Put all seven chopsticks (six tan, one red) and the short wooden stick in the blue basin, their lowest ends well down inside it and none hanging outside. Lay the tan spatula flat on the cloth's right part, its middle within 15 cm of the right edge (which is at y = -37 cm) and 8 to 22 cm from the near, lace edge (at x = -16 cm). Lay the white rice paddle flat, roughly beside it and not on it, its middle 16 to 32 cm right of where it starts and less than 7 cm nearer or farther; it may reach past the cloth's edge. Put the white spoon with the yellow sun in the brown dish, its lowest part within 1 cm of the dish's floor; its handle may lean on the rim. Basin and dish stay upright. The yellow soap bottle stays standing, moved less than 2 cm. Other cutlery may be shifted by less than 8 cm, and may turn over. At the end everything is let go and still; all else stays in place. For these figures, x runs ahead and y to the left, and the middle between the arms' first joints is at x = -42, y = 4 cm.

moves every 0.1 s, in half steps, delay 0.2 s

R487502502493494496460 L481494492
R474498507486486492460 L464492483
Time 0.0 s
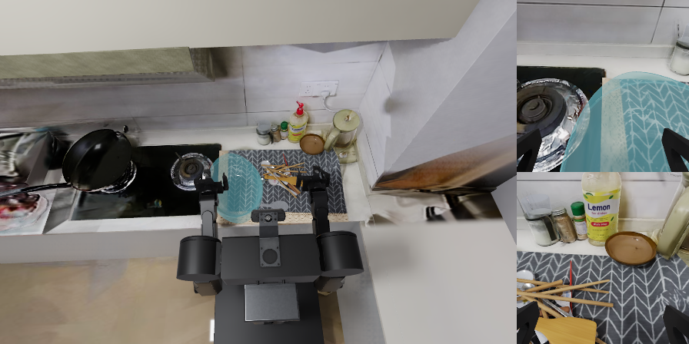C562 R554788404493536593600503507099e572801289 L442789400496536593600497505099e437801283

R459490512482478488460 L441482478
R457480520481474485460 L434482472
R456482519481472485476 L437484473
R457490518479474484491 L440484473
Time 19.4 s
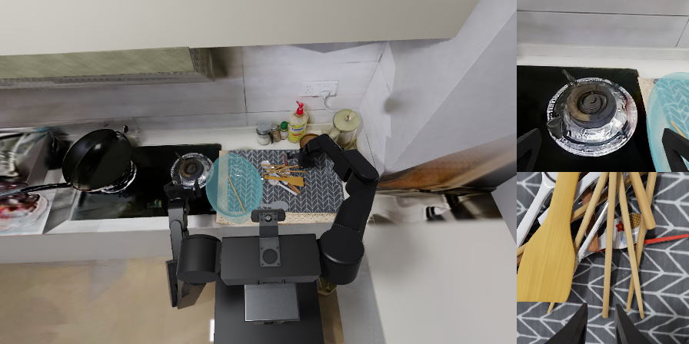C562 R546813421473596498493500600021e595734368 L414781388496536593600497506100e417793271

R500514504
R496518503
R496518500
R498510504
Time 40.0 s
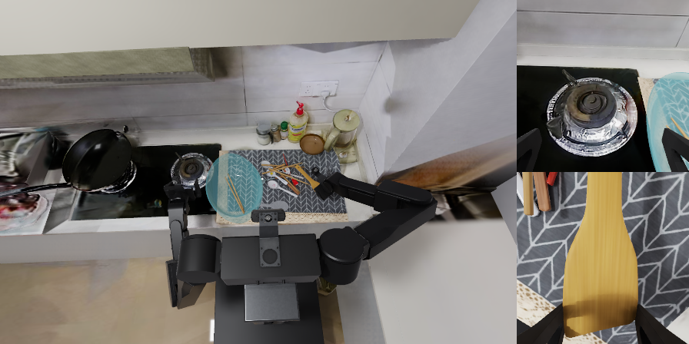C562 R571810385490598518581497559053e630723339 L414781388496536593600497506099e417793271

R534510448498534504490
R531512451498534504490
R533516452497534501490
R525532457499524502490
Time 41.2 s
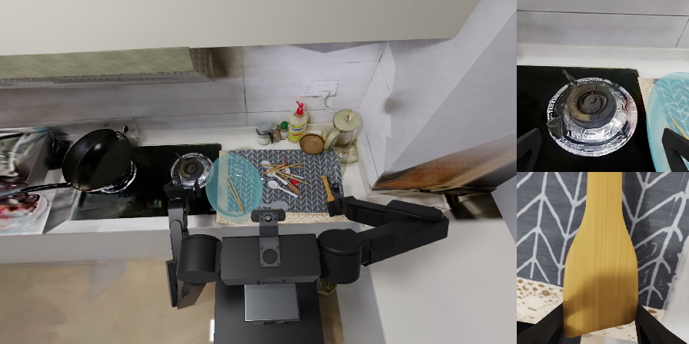C562 R585822367496598522598500519053e637728326 L414781388496536593600497506099e417793271

R495526504
R499528502
R499528502
R499522502498502499520
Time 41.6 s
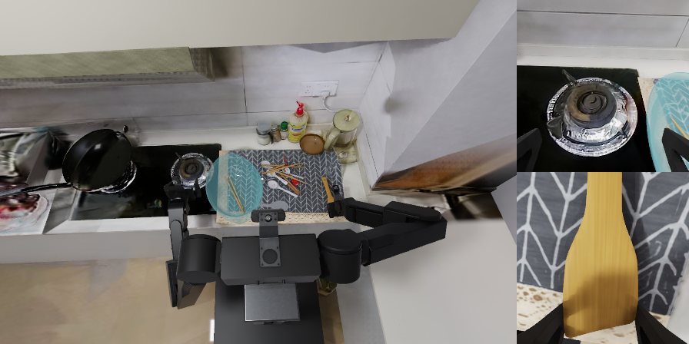C562 R585825367496598522598500518053e636730326 L414781388496536593600497506099e417793271

R499516502498502499520
R497514501498500499518
R499514502
R497514501
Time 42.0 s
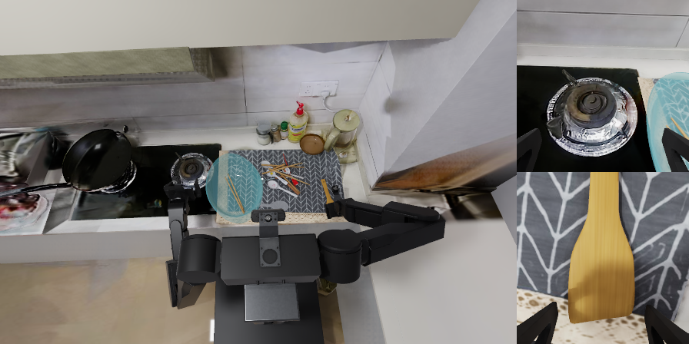C562 R585826368496598522598500518070e636731327 L414781388496536593600497506099e417793271

R498510499
R499506497
R503504499
hold
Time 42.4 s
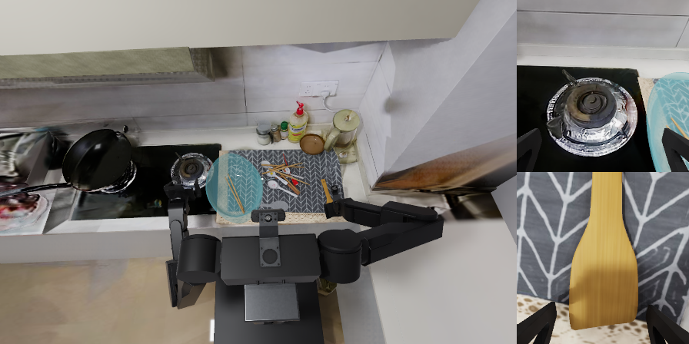C562 R585828368496598521598500518071e635732327 L414781388496536593600497506099e417793271

hold
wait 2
R498478499500496500500
R499456497500490500500
R496426507504476502500
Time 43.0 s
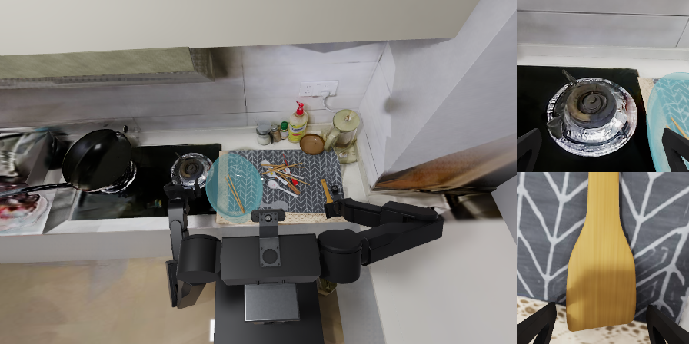C562 R585828368497598521598500518071e635731327 L414781388496536593600497506099e417793271

R499400515507466504500
R488404535510464503460
R474418545508464502460
R454446557507464504465
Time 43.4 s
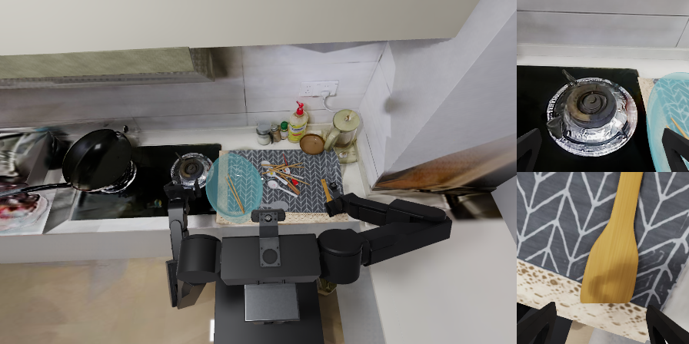C562 R584817368492598519593501536064e637725325 L414781388496536593600497506099e417793271

R450464569510466503486
R463482557506476501500
R469482563506480501500
R469482567507474499500e479514534
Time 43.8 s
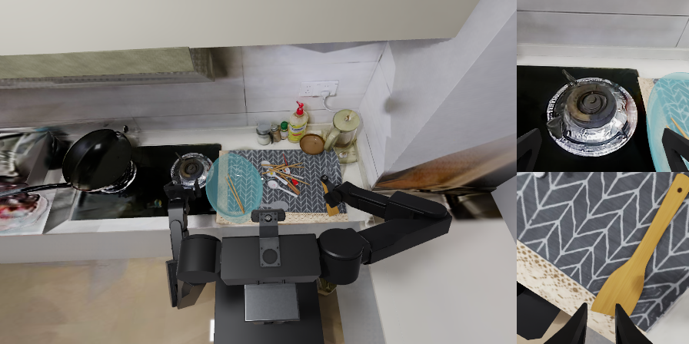C562 R575809376485597517581503559022e636722329 L414781388496536593600497506099e417793271

R471482564509478500500e481514531
R465482565507480504500
R468486560504472500500
R474482566507480499500
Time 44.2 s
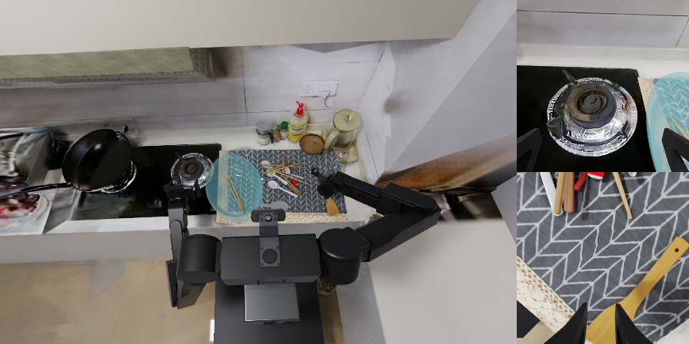C562 R568808385480597515569503573022e632725336 L414781388496536593600497506099e417793271

R469480567507480499500
R469484563504474500500
R474484561507480499500
R471488564509480500500
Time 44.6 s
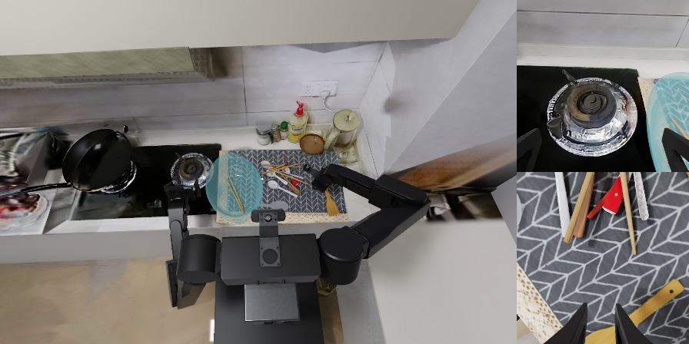C562 R560807393477597511553503585022e627727344 L414781388496536593600497506099e417793271

R469496563504472500500
R475496559505480498500
R485512549507494499500e472516523
R502530526e485522508
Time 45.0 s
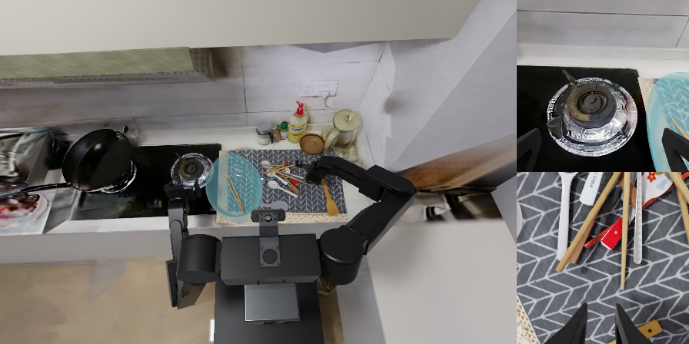C562 R553808402474596508536503593022e619728352 L414781388496536593600497506099e417793271

R507542517
R498538508
R495520504
R504518502
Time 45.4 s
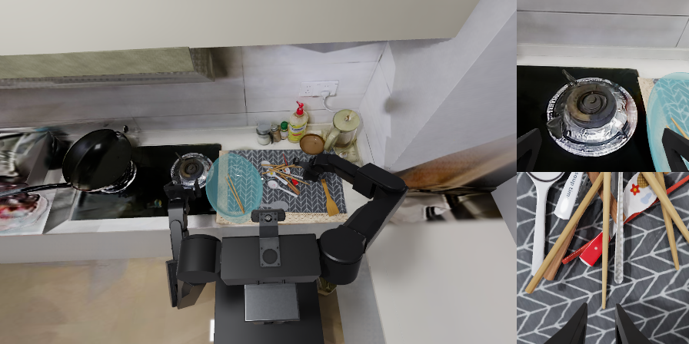C562 R551813407474596510535500594022e615731356 L414781388496536593600497506099e417793271

R506518501
R505522498
R501520498
R500512500
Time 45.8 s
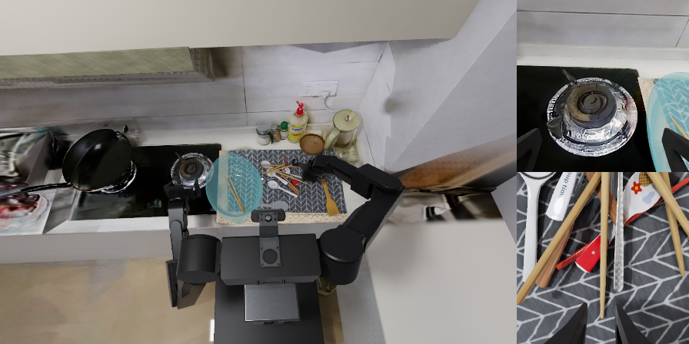C562 R551817407474596510535500594022e613733356 L414781388496536593600497506099e417793271

R502510501
R503514499
R503518499
R501512498
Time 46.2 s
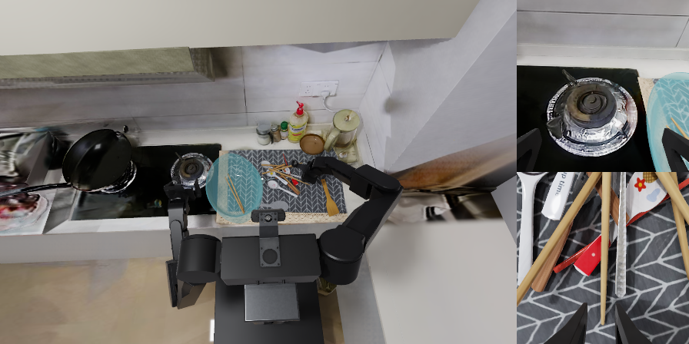C562 R551819408474596510535500594022e612734357 L414781388496536593600497506099e417793271

R503504499
hold
hold
hold
